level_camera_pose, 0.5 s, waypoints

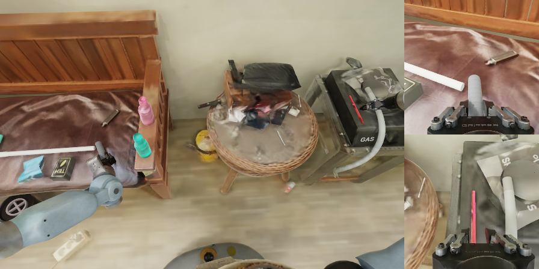R 674 769 554, -2 89 46, 100 -1 6, 28. L -426 890 402, -42 59 69, 86 1 51, 25. Camera 939, 0 87 49, 100 0 0
R668692389498589546600499506028 L393723351458559569586501551025

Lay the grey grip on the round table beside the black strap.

R668670380497588547600500506028 L405693334482558579598501522000
